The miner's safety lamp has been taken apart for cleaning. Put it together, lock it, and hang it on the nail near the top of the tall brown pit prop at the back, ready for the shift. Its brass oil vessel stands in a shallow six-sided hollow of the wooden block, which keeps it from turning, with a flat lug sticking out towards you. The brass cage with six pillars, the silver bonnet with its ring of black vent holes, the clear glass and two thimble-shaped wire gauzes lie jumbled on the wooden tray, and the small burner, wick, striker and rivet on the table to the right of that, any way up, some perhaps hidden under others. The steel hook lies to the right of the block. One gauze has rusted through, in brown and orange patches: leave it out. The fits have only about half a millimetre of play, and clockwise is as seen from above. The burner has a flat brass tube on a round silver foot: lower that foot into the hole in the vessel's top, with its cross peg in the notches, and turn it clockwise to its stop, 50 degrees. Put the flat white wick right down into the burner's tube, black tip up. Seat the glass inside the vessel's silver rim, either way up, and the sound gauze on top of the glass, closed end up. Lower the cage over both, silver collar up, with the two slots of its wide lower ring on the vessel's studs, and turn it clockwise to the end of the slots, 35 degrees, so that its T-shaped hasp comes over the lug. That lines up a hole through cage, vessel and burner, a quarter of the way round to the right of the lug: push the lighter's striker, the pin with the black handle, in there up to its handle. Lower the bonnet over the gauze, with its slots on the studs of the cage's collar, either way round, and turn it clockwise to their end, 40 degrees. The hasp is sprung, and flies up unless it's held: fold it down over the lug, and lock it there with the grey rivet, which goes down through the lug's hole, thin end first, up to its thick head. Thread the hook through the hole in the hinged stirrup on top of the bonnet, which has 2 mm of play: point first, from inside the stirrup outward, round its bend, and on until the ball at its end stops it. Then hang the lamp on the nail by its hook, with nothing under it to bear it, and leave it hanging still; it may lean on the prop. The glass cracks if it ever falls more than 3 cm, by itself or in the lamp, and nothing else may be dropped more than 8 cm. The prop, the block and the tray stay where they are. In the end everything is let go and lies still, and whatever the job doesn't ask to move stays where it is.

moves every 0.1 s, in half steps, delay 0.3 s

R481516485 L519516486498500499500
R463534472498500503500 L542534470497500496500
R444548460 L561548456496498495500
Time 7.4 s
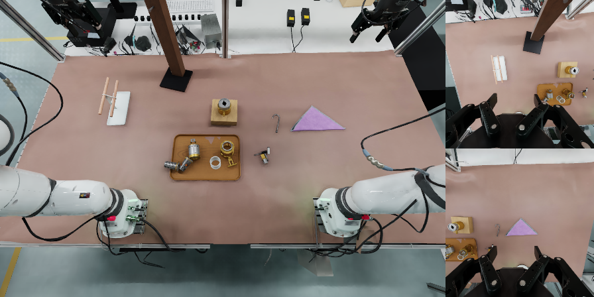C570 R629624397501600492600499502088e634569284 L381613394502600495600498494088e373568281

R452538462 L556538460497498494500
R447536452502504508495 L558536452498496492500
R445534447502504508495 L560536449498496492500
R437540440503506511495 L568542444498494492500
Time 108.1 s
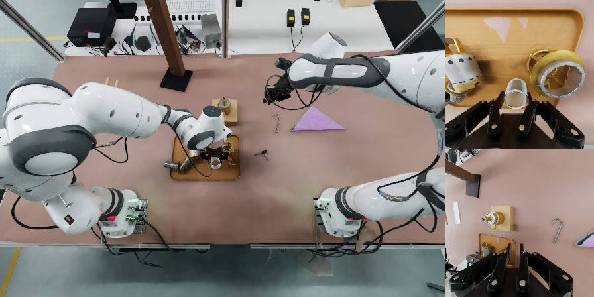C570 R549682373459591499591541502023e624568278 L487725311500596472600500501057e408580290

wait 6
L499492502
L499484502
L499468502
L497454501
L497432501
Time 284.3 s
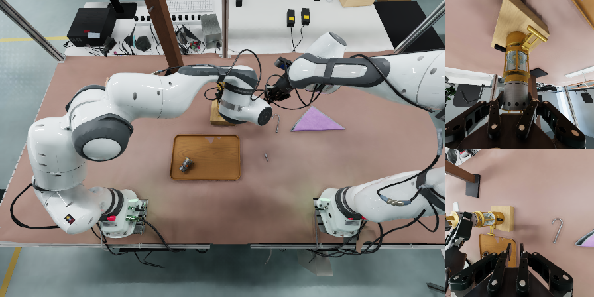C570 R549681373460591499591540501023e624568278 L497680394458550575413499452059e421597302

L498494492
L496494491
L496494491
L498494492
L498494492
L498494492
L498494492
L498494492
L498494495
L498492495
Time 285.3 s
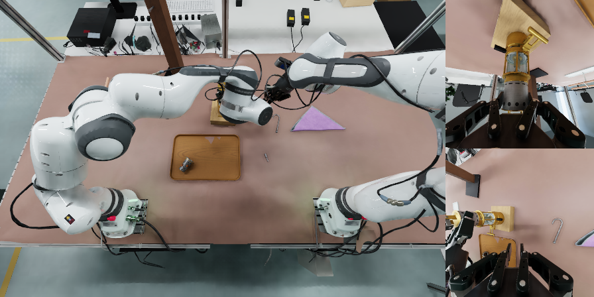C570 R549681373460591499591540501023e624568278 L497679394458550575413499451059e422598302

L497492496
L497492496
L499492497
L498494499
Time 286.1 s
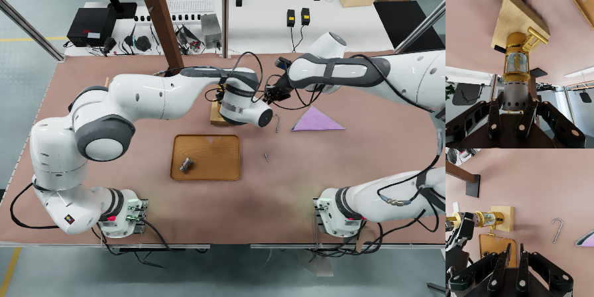C570 R549681373460591499591540501023e624568278 L497679393457549576413501451059e422598302

hold
hold
hold
hold
L499504502
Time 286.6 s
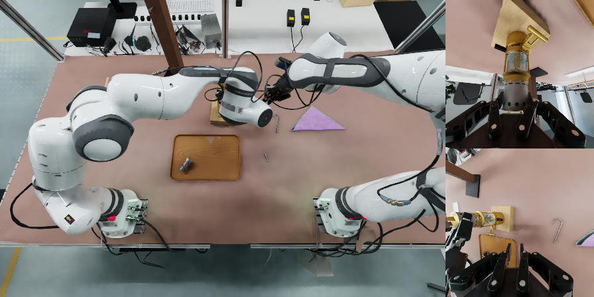C570 R549681373460591499591540501023e624568278 L497678393458549576413501451059e422597302

L499506502
L499508502
L500512500
L500512500
L500512500
L499512502
L499512502
L500510500500500500490
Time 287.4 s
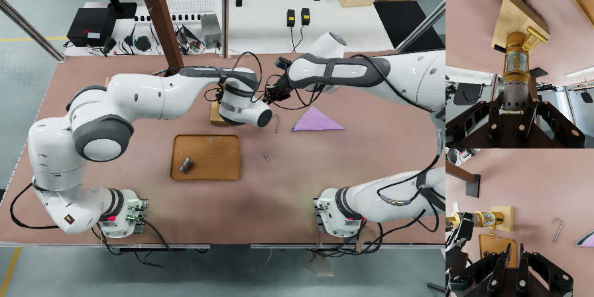C570 R549681373460591499591540501023e624568278 L497679393458549576413501452059e422597302

L500508500500502500490
L500508500500508500490
L502508501500514500490
L500508500498518499490
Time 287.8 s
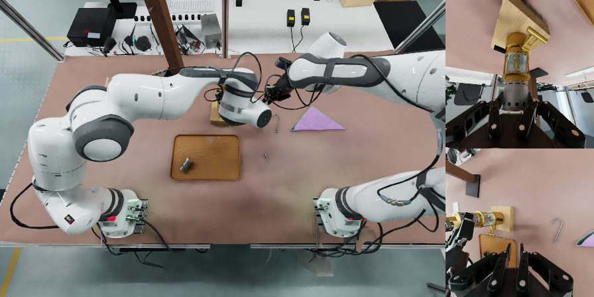C570 R549681373460591499591540501023e624568278 L497680393458549576412500452059e421597302

L499508502498520499490
L499508502497522498490
L502508501498522499490
L502508501498524499490
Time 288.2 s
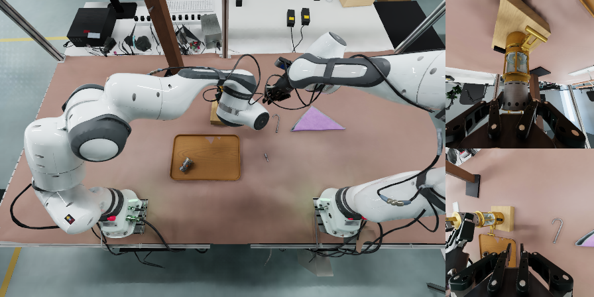C570 R549681373460591499591540501023e624568278 L497680394463548579409500458059e420595301

L502506501498524499490
L502506501496526500490
L502506501496526500490
L502504501496528500490
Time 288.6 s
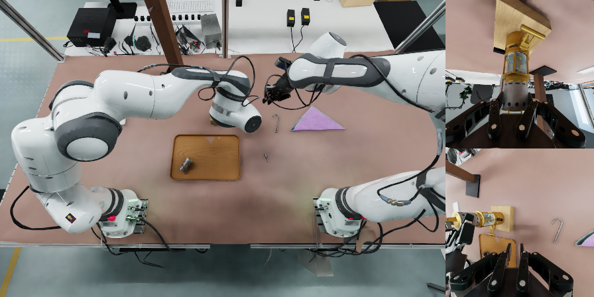C570 R549681373460591499591540501023e624568278 L497680394472548583405500468059e416591300

L503504499497530501490
L503504499497532501490
L503502499497532501490
L503502499497534501490
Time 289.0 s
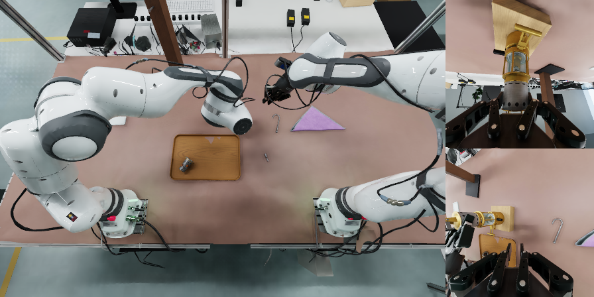C570 R549681373460591499591540501023e624568278 L498680394482549586402500479059e412587299

L503500499497538501490
L504500497497540501490
L504498497498540499490
L504498497498540499490
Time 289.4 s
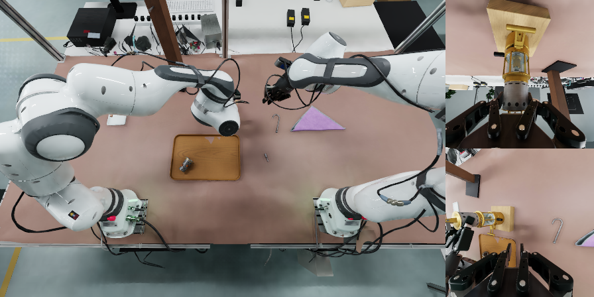C570 R549681373460591499591540501023e624568278 L499680394498548587400500498059e406583298

L502498497498540499490
L502498497498526499490
L499498497498514499490
hold
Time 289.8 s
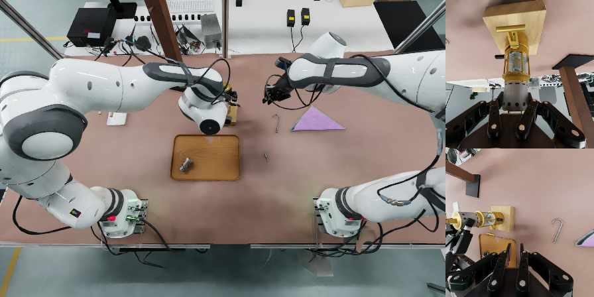C570 R549681373460591499591540501023e624568278 L499680394515549586402499518059e402580297

hold
hold
hold
R502520476495492493500 L502498501500502500516
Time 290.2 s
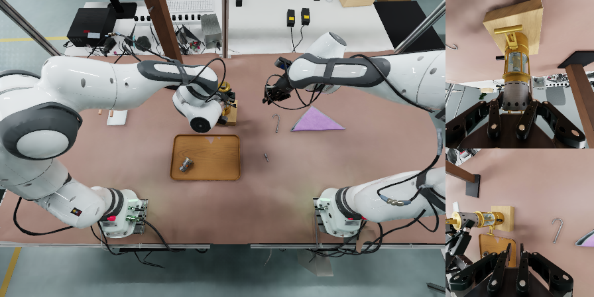C570 R549681373460591499591540501023e624568278 L499680394522549584403500525059e400579296

R503540454488486484500 L502498501500502500516
R504548443486484481500 L502498501500502500516
R505556434483484477500 L498490495500498500510
R505560429481484476500 L495482488
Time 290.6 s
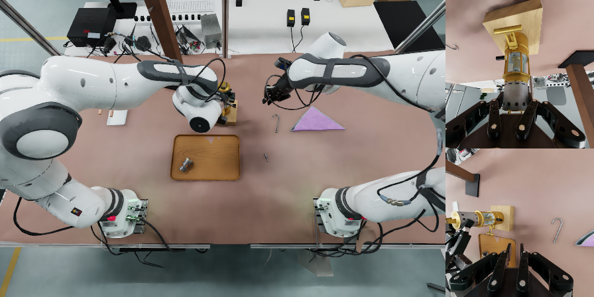C570 R549683371462592497592538503023e624569279 L499680394523549584404500526065e399579296

R504552436483486477500 L494478485
R505554434481486476500 L494474478
R507554430481484476500 L494472474498494499500
R504548438483486477500 L494474474498494499500
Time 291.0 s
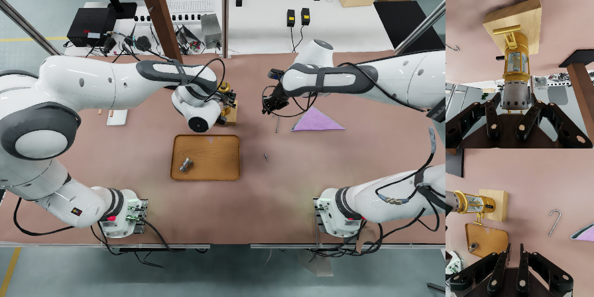C570 R550691363471595487595530510023e622569281 L499679393524549584404499528075e399579296

R504550436481486476500 L493474471497492498500
R505552434480484475500 L491474470496492500500
R504546443482486479500 L492478473496492500500
R503550440480486478500 L492476473497494501500
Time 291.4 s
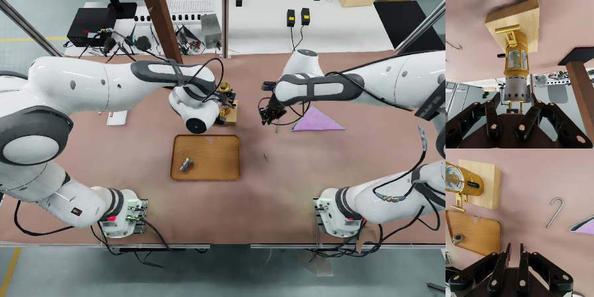C570 R551700351485596475596520518023e620571285 L498674390524548584404499528075e397576292

R505554437480484475500 L493476471497494501500
R504546443482486479500 L494480474496494500500
R503550440480486478505 L493474476487490490500
R504554438479484477505 L492470477478486481500
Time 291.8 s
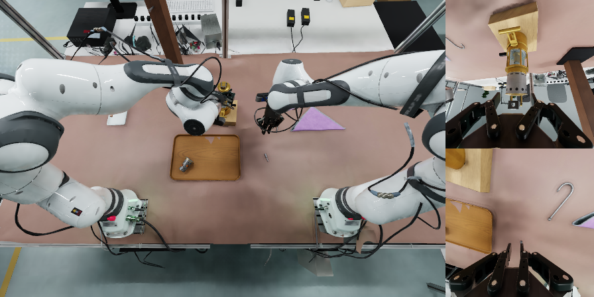C570 R552707343495594466596514525023e617573290 L497671388524548584404500528075e396574289

R507546447480486478505 L491470483479486479500
R507554447479484477500 L482468488477484476500
R507560447478484474500 L475470488472482473500
R506550456482486479500 L476478489475482475500
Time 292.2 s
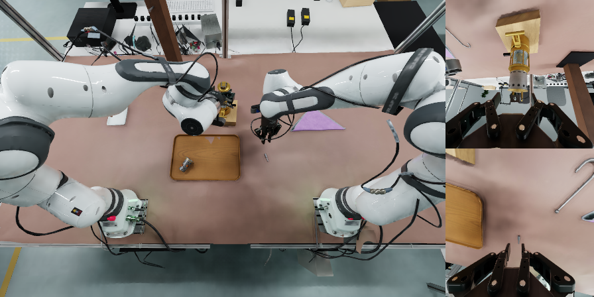C570 R553715334508590456594507533028e612577296 L497668384525551582404506526075e394572286

R499534472488492484500 L469476490472480473500
R498514487494498490500 L463478489469478469500
R499498497499500493500 L472484489462456445500
R503488499501500494500 L478488495473458450500
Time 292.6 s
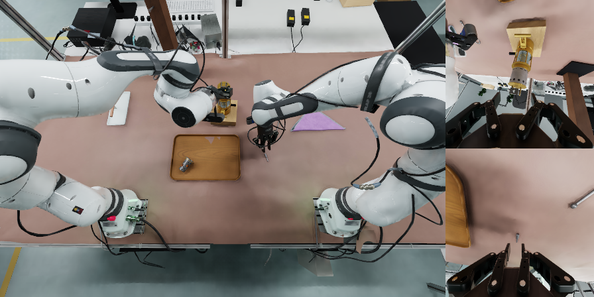C570 R554724325521583448591503541029e606583303 L494663383528557577404522518075e390570282

R504486497503502495500 L489494496468440434500
R505488496503502495500 L499500493474450447500
R505490496 L505502496469438432500
R505490496 L505500498476450448500
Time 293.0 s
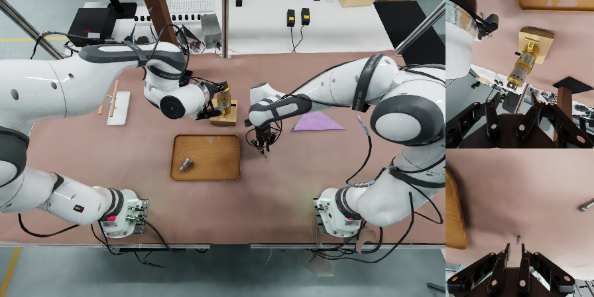C570 R554725325522582447591502541029e605586305 L490661382529561573410543500075e387569279

R505490498 L505500498469436428500
R504492500 L505498498467428420500
R504494500 L505498498471436429500
R505498498 L507498499468428418500
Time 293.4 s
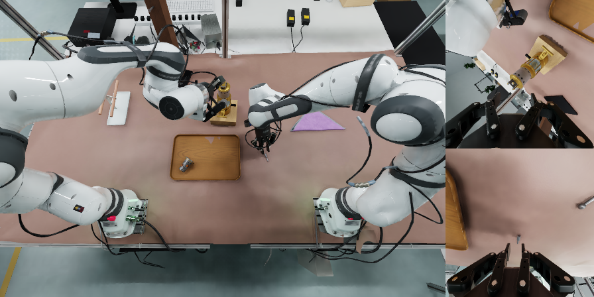C570 R554725325524582447591500541029e605585305 L489661382529562573429565472075e387569278

R505500496 L507496499466422413500
R505502496 L507496499472434427500
R503502495 L506494501469426419500
L492490498468440434500
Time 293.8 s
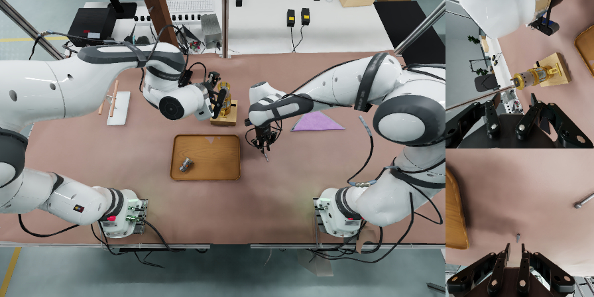C570 R554724326523582448591500541029e605585304 L489662381529563572479577440075e387569278

L477484496467450445500
L463482493464460457500
R498502503 L448480494461464463500
R496502503 L440482492462468465500
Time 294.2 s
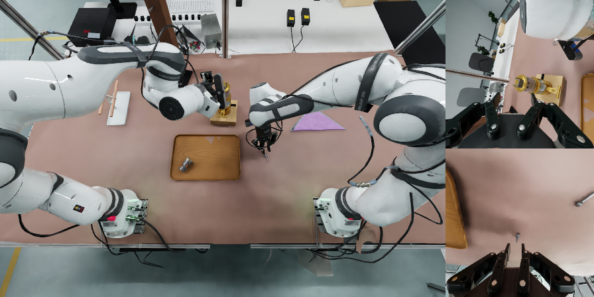C570 R555724325524582447591500541029e605585304 L489662381530564571519568430075e387568278

R496502503 L439486491463470468500
R496504503 L438494488462470470500
R497502501 L439500487460470473500
R499502502 L443506482459470475500
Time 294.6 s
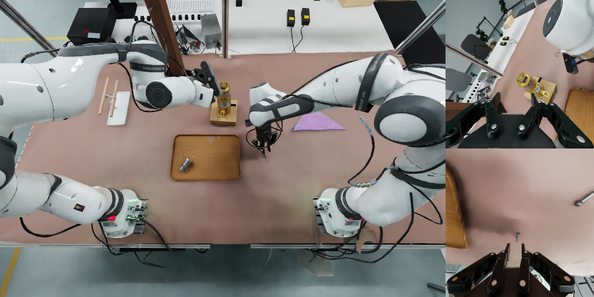C570 R555724325524582447591500541029e605585304 L483659380533571563543548424075e384567273

L448508478459470475500
L451514473458470477500
L451518473457470478500
L452522471453472481500
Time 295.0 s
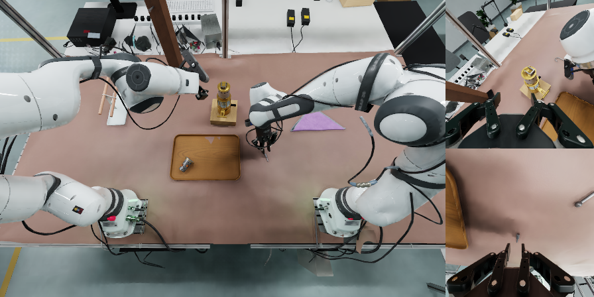C570 R554724325524582448591500541029e605585304 L473658381536577553562523425075e379566267

L455524470453472481500
L458528468452472483500
L463530468452472483500
L468536466451472482500
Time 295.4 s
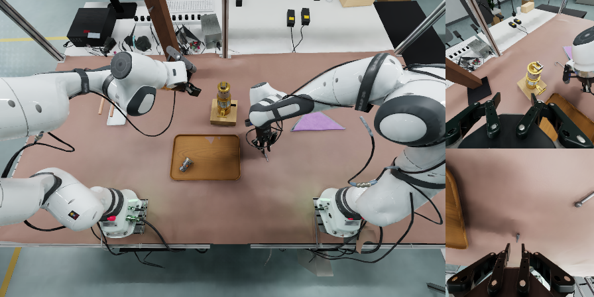C570 R554724325524582448591500541029e605585304 L465659380536581545574504433075e376565265

L472536468451472482500
L478540470451472482500
L482540470452472483500
L493542471451470485500
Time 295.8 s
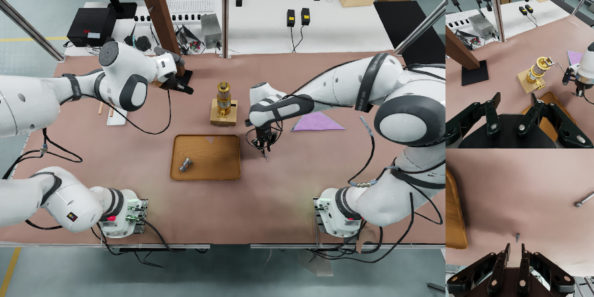C570 R554724325524582448591500541029e605585304 L454664378537587533585484449075e373565264

L498546474450468486500
L511534481461476488500
L518536487462478490500
L523538492464478491500
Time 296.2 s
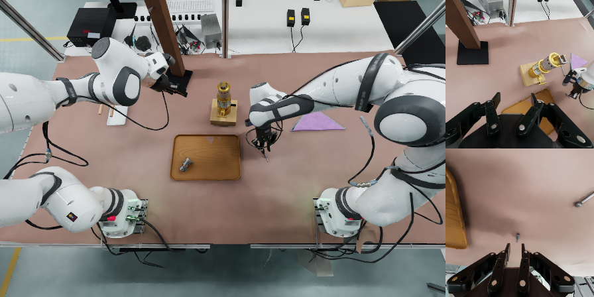C570 R554724325524582448591500541029e605585304 L448669376538590523589471465075e372565265

L524540493464478491500
L526532498472484493500
L529528498474486493500
L531524497474488493500
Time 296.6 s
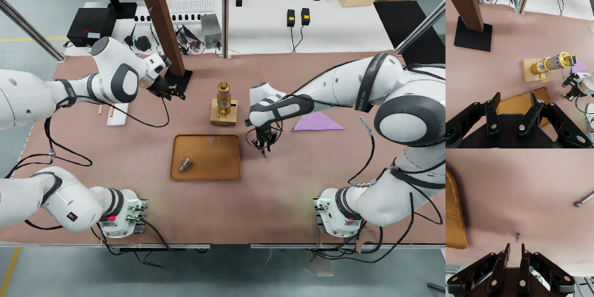C570 R554724325524582448591500541029e605585304 L445675373538591513592464482075e372565267

L531524494474486493500
L530524496474486493500
L530526496474486493500
L531524497476488494500
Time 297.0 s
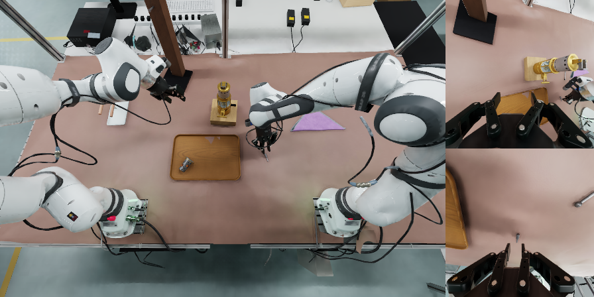C570 R554724325524582448591500541029e605585304 L445678373538592509592463490075e374566269

L531518497481492494500
L533512498482496495500
L533506498485498494500
L533504498486498492500
